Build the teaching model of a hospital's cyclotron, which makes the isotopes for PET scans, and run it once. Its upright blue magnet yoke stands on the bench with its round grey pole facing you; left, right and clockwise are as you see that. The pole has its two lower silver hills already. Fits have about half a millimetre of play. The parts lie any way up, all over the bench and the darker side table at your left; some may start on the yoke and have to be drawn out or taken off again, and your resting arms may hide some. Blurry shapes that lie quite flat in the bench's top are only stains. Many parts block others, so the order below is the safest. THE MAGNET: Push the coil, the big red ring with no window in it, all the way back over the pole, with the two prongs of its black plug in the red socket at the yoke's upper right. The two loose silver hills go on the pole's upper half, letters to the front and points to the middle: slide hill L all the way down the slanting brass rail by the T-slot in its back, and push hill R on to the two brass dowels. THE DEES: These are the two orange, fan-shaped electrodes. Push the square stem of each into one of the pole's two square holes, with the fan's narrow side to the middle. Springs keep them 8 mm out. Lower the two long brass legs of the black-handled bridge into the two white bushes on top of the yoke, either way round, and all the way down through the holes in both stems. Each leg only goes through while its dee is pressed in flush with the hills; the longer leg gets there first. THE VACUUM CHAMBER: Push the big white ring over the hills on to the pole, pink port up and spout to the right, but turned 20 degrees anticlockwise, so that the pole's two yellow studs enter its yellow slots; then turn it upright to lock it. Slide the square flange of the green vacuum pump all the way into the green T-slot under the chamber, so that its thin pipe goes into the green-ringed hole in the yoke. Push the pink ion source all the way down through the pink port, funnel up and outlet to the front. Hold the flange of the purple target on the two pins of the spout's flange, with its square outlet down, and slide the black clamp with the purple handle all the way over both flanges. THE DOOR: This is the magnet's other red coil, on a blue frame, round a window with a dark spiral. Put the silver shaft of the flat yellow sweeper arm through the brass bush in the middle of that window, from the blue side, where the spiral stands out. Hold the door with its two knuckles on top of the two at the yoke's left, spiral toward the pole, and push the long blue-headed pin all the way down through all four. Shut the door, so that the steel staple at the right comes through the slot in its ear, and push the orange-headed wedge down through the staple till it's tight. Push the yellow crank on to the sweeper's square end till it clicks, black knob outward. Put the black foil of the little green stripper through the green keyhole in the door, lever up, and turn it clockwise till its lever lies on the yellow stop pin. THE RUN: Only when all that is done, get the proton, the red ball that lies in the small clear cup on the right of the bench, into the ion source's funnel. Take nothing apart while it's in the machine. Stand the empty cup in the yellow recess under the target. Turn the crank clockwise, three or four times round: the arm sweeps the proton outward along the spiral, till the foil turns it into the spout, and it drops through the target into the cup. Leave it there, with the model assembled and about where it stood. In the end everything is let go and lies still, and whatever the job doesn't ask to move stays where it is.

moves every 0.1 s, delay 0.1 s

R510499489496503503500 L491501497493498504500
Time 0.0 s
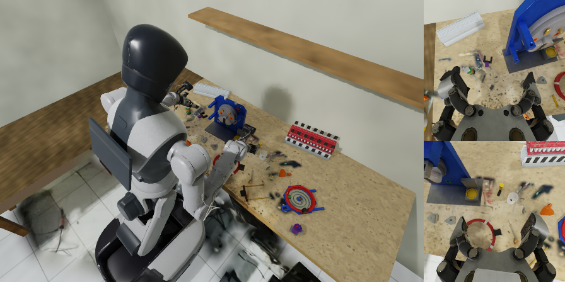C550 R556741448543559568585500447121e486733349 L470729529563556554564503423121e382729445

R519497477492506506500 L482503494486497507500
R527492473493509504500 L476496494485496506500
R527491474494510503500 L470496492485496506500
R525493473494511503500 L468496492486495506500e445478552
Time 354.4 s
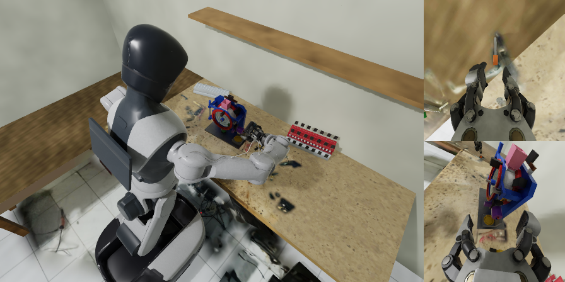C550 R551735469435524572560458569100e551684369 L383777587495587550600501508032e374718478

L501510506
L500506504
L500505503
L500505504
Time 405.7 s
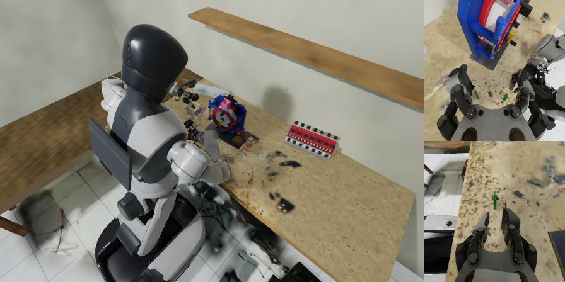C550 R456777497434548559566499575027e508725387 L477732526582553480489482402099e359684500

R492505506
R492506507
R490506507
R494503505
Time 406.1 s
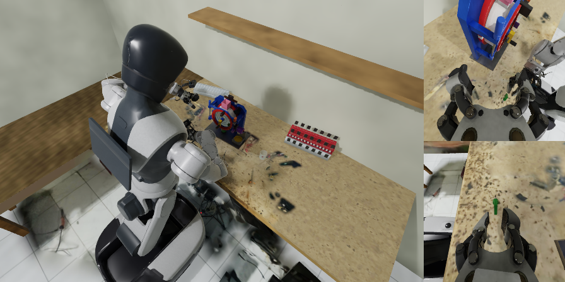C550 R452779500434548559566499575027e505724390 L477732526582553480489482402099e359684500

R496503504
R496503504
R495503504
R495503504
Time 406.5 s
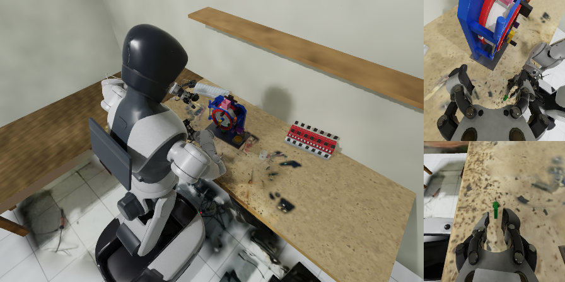C550 R450781501434548558566499575027e503723393 L477732526582553480489482402099e359684500

R495503504
R496503504
R498502502500500500473
R499500501500500500473
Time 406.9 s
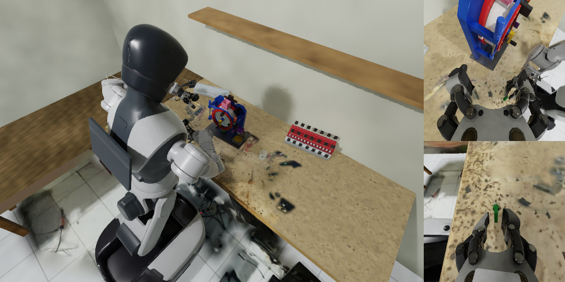C550 R449782503434548558566499575021e501723395 L477732526582553480489482402099e359684500

R500500500500500500486
R500500500500500500494
R500500500500500500494
R500500500500500500494
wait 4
R500486500
R500471500
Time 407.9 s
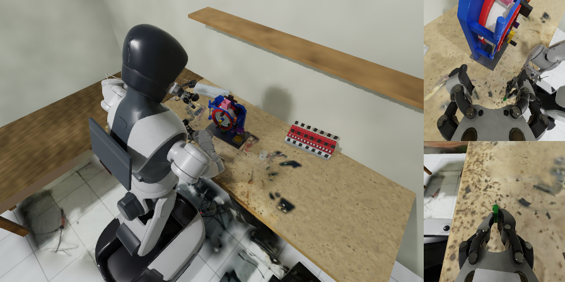C550 R449781503434548558566500575008e502723395 L477732526582553480489482402099e359684500

R501464501502499497494
R502467500502498493494
R505475497503496488494
R509479496505495484494
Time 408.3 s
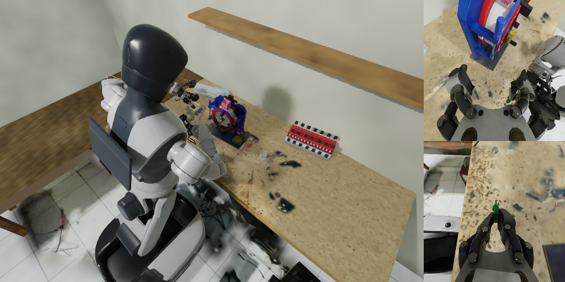C550 R449770502437553557564493576008e505723392 L477732526582553480489482402099e359684500

R513487493504495482494
R514489492504495482494
R517492490504495482494e521491497
R519493489504494482494e522490497
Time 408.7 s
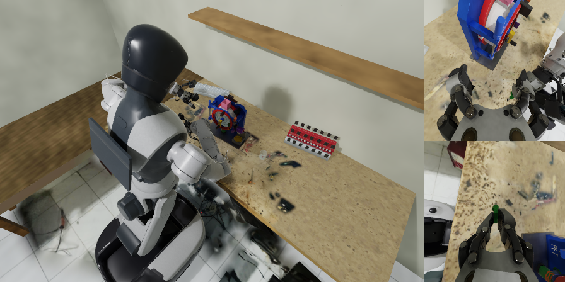C550 R454765500448564556554474580008e510721391 L477732526582553480489482402099e359684500

R522496488503494480494
R521497488503495481494
R520497487503495482494
R522499487503495481494
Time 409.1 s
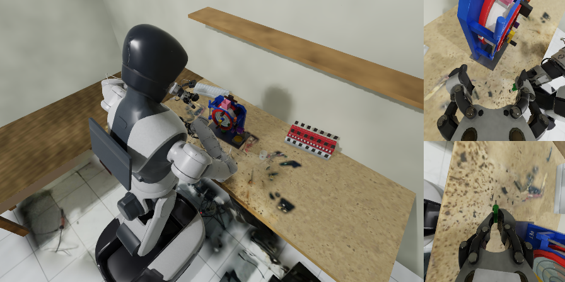C550 R463765495464574556539457582008e518718389 L477732526582553480489482402099e359684500

R523499487503495481494
R522499487503495481494
R523499487503495481494
R522499487503495481494e517488496
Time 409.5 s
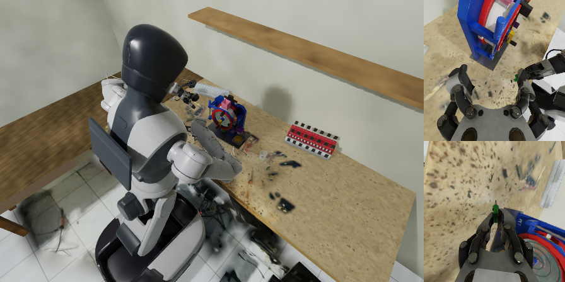C550 R473765490482579558519445581008e523716387 L477732526582553480489482402099e359684500

R523499487503496481494e517487497
R523499488503496481494
R522499488503495481494
R522499488502495481494
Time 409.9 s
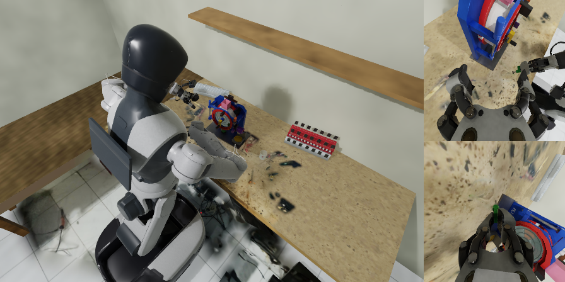C550 R482765485500579561498439579008e529712386 L477732526582553480489482402099e359684500

R522498488502496481494
R521498489503496482494e512487500
R520498490503496482494e512486502
R522496491503496480494
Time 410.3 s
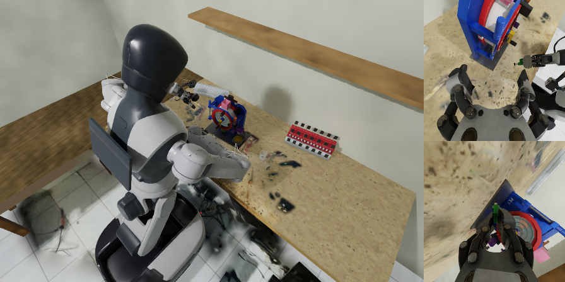C550 R492764481518574565477439576008e532708385 L477732526582553480489482402099e359684500

R520496491502496481494
R519497491502496481494
R519496493503496481494
R518496493502496481494e506490505
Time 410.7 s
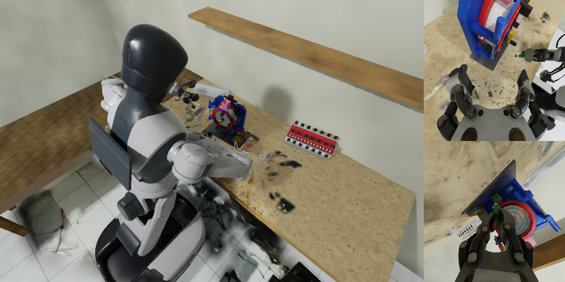C550 R501763478534563570456445571008e535705385 L477732526582553480489482402099e359684500

R518495495502496481494e505489506
R517493497503496481494
R517493498503497481494
R516494498502497481494
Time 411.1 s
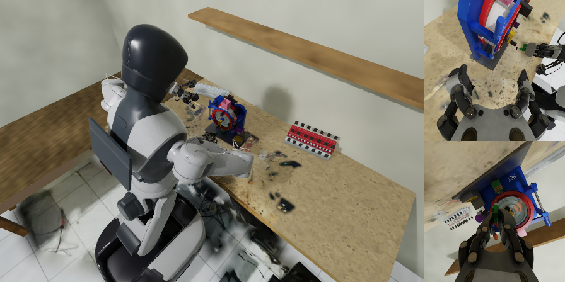C550 R509760477546549574439457566008e537702386 L477732526582553480489482402099e359684500

R516493500502498481494
R515493502503498480494
R514493504503498480494
R514493504502498481494
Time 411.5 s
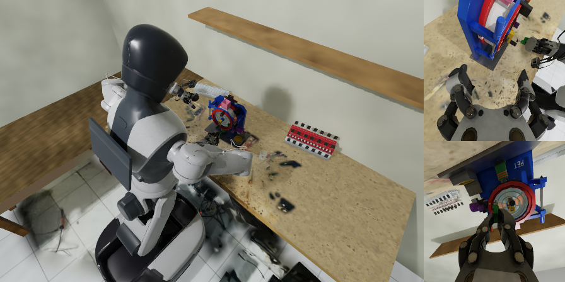C550 R516757477555531578427473562008e536702388 L477732526582553480489482402099e359684500

R514493507502499482494
R512494508502499484494
R508496507502499488494
R506498505501500491494e495508498
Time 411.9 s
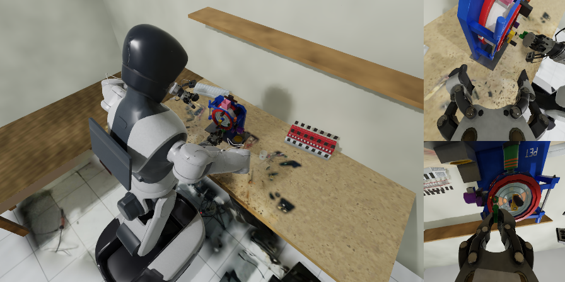C550 R521754480559514580421490560008e534703390 L477732526582553480489482402099e359684500

R505498505501500492494e495510496
R506501504500501494494
R506501504500501494494
R504499505501500494494
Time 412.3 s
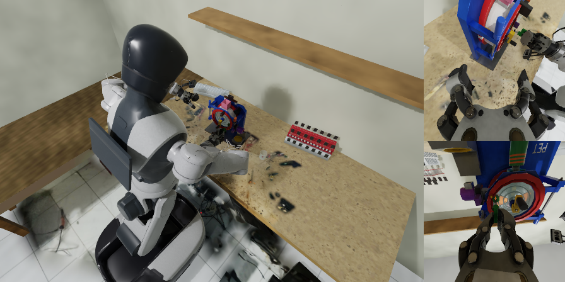C550 R524753482560506580420498560008e533705390 L477732526582553480489482402099e359684500

R503500504501500494494
R502500502500500496494e496508496
Re497507494
R502502498
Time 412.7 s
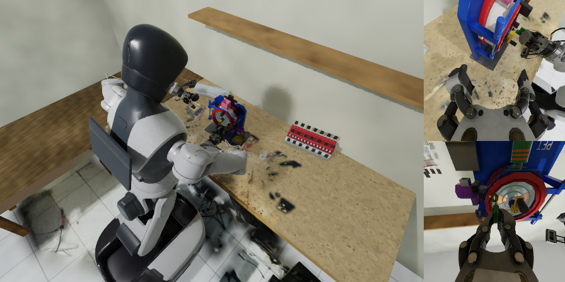C550 R525752484560501580420502560008e531706391 L477732526582553480489482402099e359684500

hold
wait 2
R502501502
R504501504
R504499506501501499494
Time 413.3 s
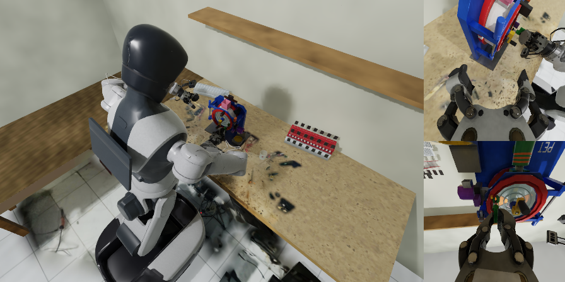C550 R525753484560502580420503560008e531707390 L477732526582553480489482402099e359684500

R502498505e497505498
R500499503e498505497
R501502499
R502501499
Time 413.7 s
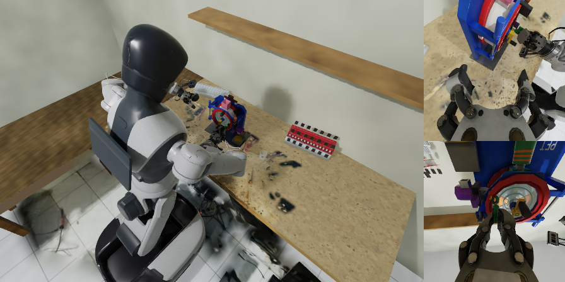C550 R526752486561501579421503561008e530708390 L477732526582553480489482402099e359684500

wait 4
R501500501
R502500502
R502500503
R501500503
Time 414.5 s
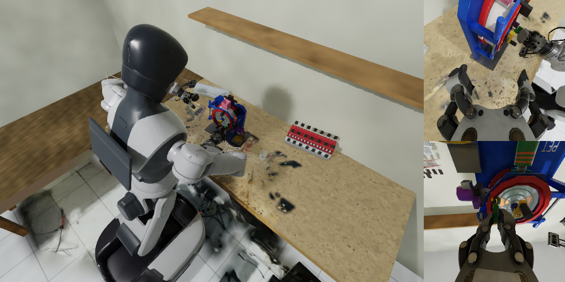C550 R527753486561501579421503561008e530708390 L477732526582553480489482402099e359684500

R501499504e498504497
R502499504e498504497
R503500503
R503501503
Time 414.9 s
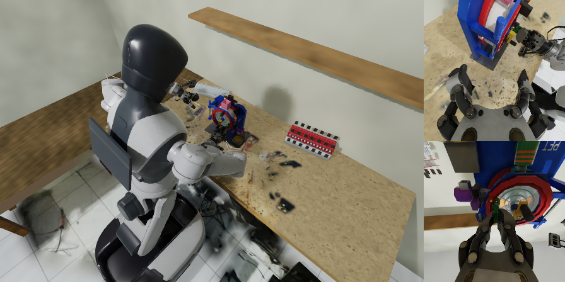C550 R527752487561501579421503561008e530708389 L477732526582553480489482402099e359684500

R502500502
hold
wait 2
R503500503
R504500505
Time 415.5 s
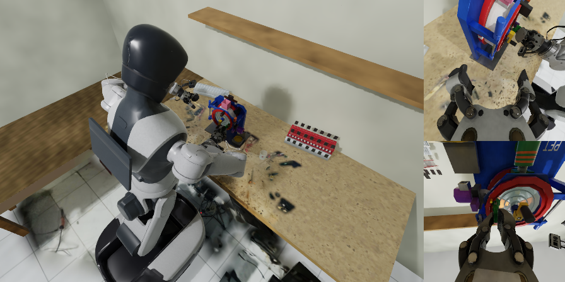C550 R528752488561501579421503561008e530708390 L477732526582553480489482402099e359684500

R505500506
R503500504
R503500503
R504500504
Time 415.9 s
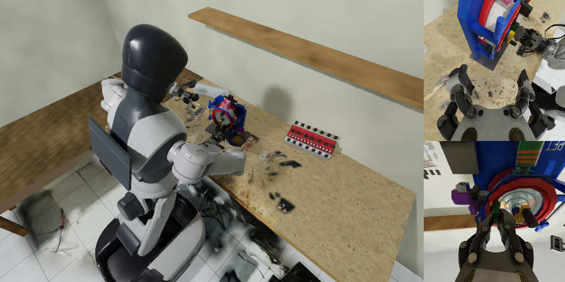C550 R529752490561501579421503561008e530707391 L477732526582553480489482402099e359684500

R503500503
R502500501
R502500501
R502500501
R502500501
R502500501
R502500501
R502500501
R502500501
R502500501
R502500501
R502500501
R502500501
R502500500505501507494
R501501499510501513494
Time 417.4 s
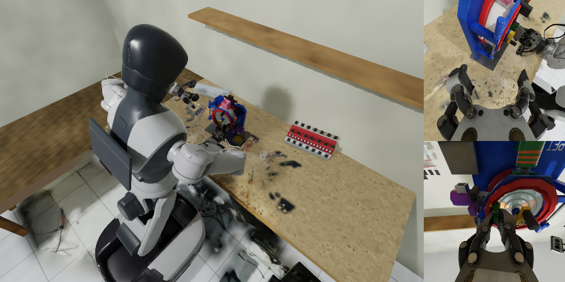C550 R530753490561501579421500561008e530707391 L477732526582553480489482402099e359684500

R501501499511500515494
R501501499511500514494
R501501499511500514494
R501501500511501515494
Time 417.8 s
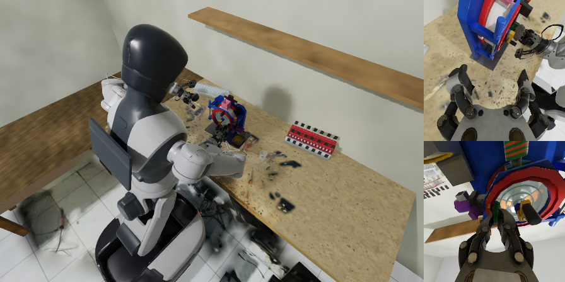C550 R530753490560501580423474558008e529710389 L477732526582553480489482402099e359684500

R501501500510501515494e495512488
R501501500510500515494e494512486
R501501499511500515494
R501501499511500515494
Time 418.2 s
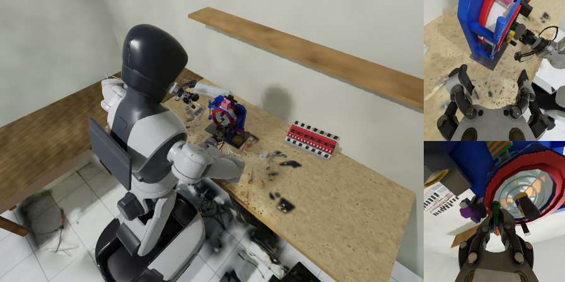C550 R530754491560501580432449552008e527713385 L477732526582553480489482402099e359684500

R501501500511500515494
R501501500511500515494
R501501500510500515494
R501501500510500515494e493510490
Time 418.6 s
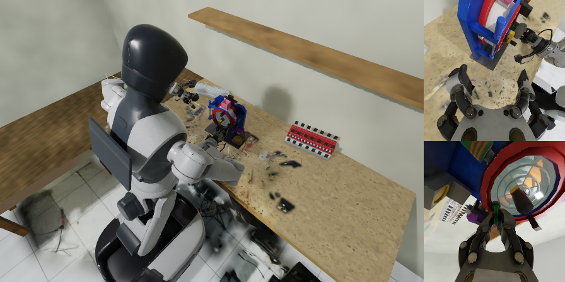C550 R529754491560501580445427542008e526716383 L477732526582553480489482402099e359684500

R500501500511500515494e492511490
R501501500511501515494
R501501500510501515494
R500501500511500515494
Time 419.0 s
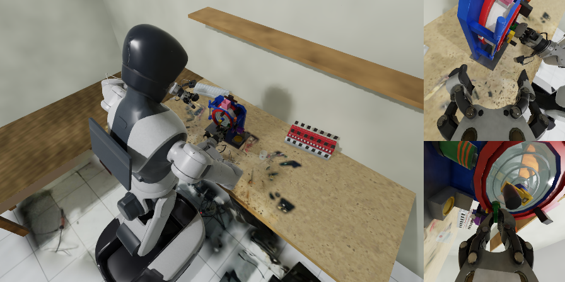C550 R529755491560501580463412529008e523718380 L477732526582553480489482402099e359684500

R500501500511500515494
R500501500510500514494
R500501500510500515494
R500501500511500515494
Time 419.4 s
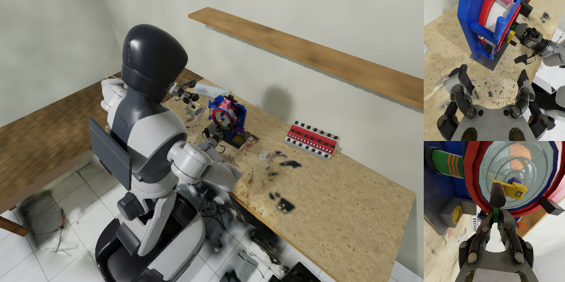C550 R528755492559501580483402513008e522720378 L477732526582553480489482402099e359684500

R500501500511500515494
R500501500511500514494
R500500500511500515494
R500501500510500515494
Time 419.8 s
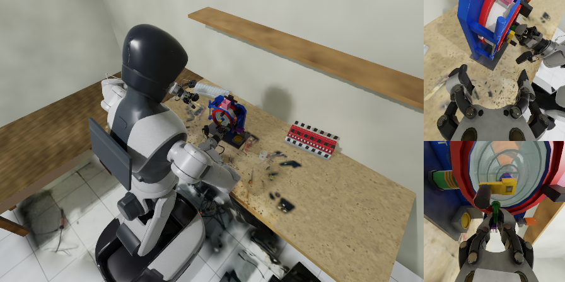C550 R528755492559500581505400497008e520722376 L477732526582553480489482402099e359684500

R500500500510500515494
R500500500511500514494
R500500500511500514494
R500501500511500515494
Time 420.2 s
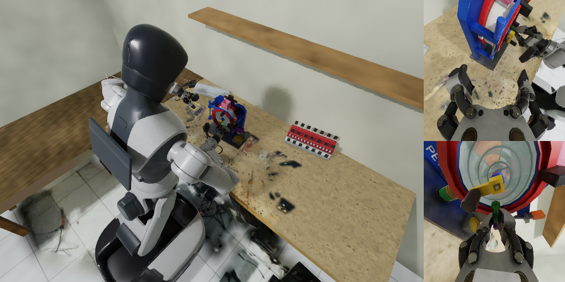C550 R527755492558500581527405481008e519723375 L477732526582553480489482402099e359684500

R500500500511500515494
R500500500510501515494
R500500500511501515494e486509492
R500500500511500515494e482511490
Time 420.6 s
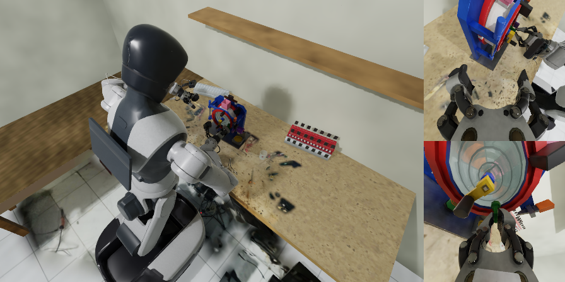C550 R527755493558500581546418467008e517724373 L477732526582553480489482402099e359684500

R500501500506501509494
R500500500501501503494
hold
hold
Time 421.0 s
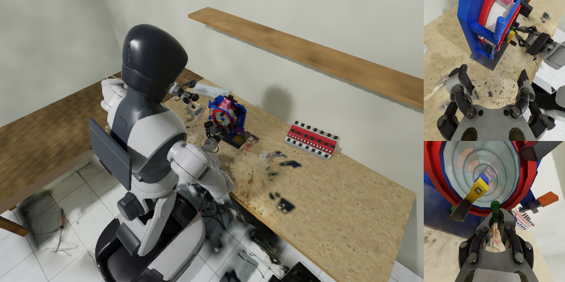C550 R527754493558500581554425461008e513727371 L477732526582553480489482402099e359684500

hold
R499500500500500500514
R499500500500500500511
R499500500500500501508
hold
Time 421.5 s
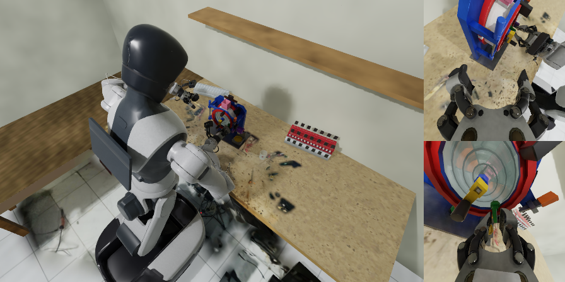C550 R527754493559500581554425461017e513727371 L477732526582553480489482402099e359684500

hold
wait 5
R492500489
R483500478
R479503472500499501500
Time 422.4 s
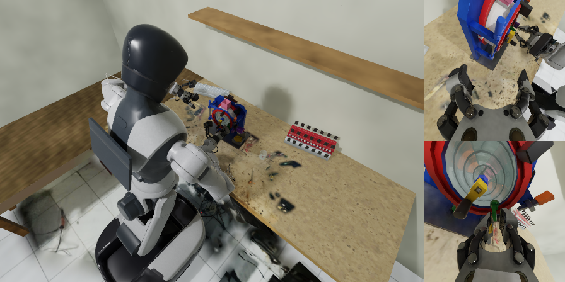C550 R524754490559500581554426461017e512727368 L477732526582553480489482402099e359684500

R481503471500499503500e486508468
R490504468500498506510e488505461
R499507464500498510510
R510508465500498509516
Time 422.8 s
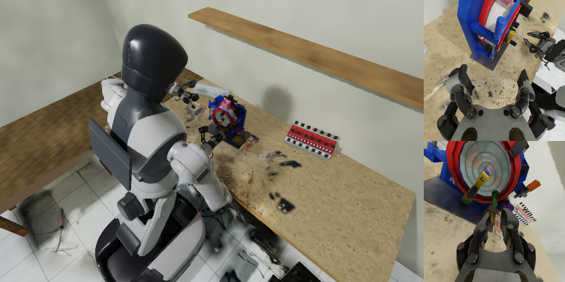C550 R518754479556503583560430462023e510729356 L477732526582553480489482402099e359684500

R516506468501498509511
R522506470500498508511e506488463
R524506472500497507506e503488463
R526509472500498508509
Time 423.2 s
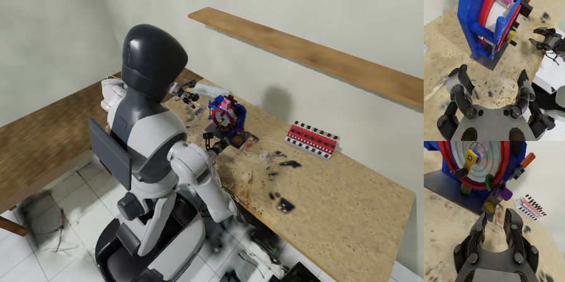C550 R523756467552510585571439464039e514724342 L477732526582553480489482402099e359684500

R527508474500498508506
R529507477500498507509
R530507478500498506506
R530507479500498506508e507483480
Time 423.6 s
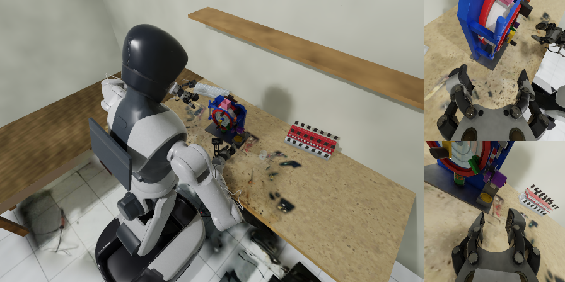C550 R533759458547515587580450466050e518718331 L477732526582553480489482402099e359684500

R530507479500498507506e508483482
R532508480500499507508
R533509480499499506506
R533509482499498506508
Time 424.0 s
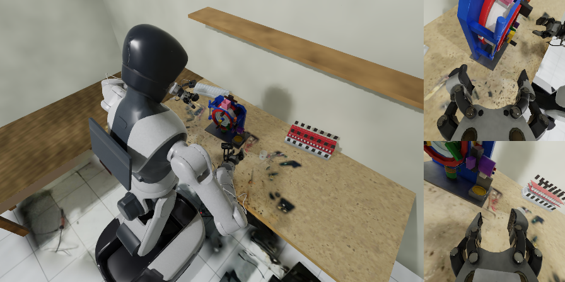C550 R544762450542520589586460469059e522711325 L477732526582553480489482402099e359684500

R534509483500498507506
R536509484500499507507
R536510485500499506505
R536509487500498506500
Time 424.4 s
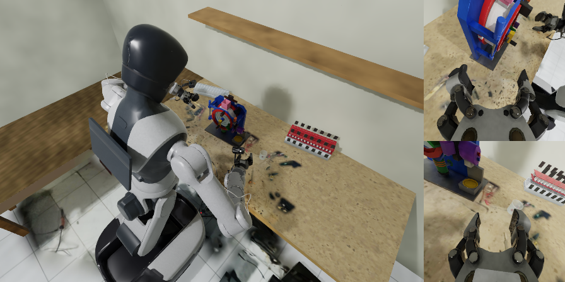C550 R556765444535524590592471472068e525706323 L477732526582553480489482402099e359684500

R537509489500498507500e512492504
R538508492500499507500
R537509494500498507500
R524505497500499504500
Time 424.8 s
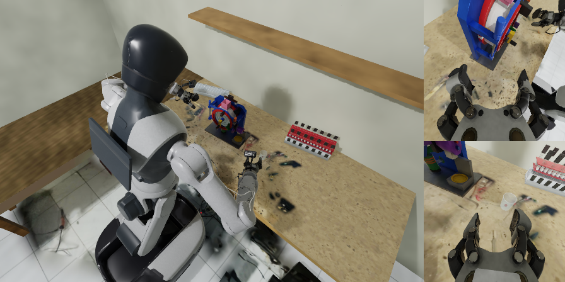C550 R569769441528528592596483476070e528704325 L477732526582553480489482402099e359684500

R522505501500500503500
R520507504501499506500
R523507503501500505500
R514503502
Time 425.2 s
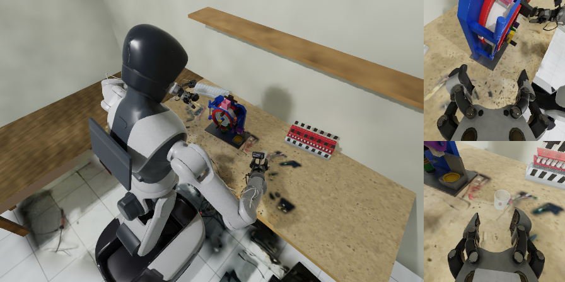C550 R577772441524529593597490478070e530706329 L477732526582553480489482402099e359684500

R510503505500500502500
R507504507500499504500
R508504508500500503500
R507503507500500502500
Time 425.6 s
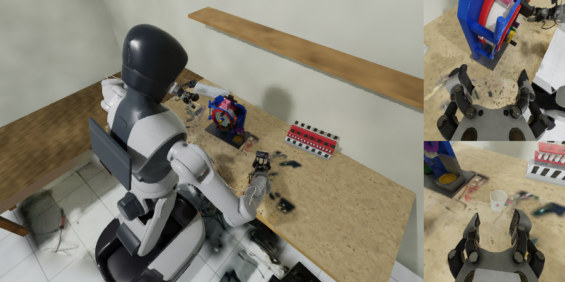C550 R581773443522530593598495479070e531708333 L477732526582553480489482402099e359684500

R505503506
R506503505500500502500
R505503505
R506502505500500501500
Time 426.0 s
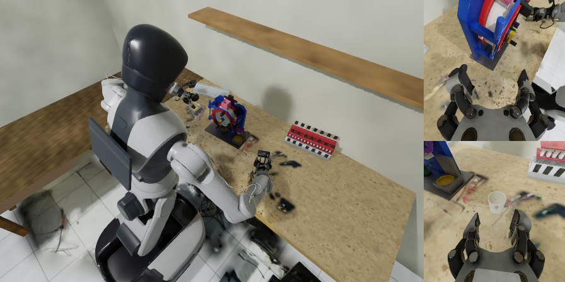C550 R582775445520530593598497479070e531710336 L477732526582553480489482402099e359684500

R503502503
R502501501
hold
hold
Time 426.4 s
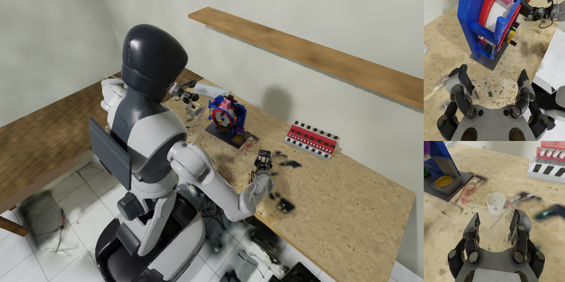C550 R583775446520530593598498479070e531710339 L477732526582553480489482402099e359684500

hold
R502504507
R503506515
R503505518
R503504516
R503504512
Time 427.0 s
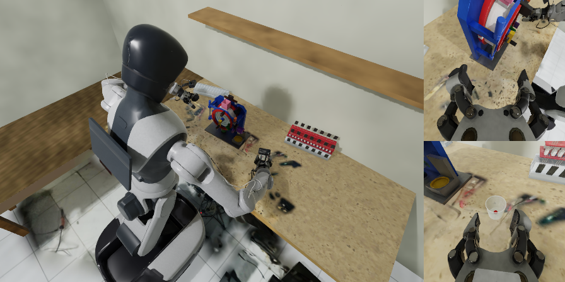C550 R584777451520531593598498479070e531712343 L477732526582553480489482402099e359684500

R501502507
R501501506
R502502506
R502502507
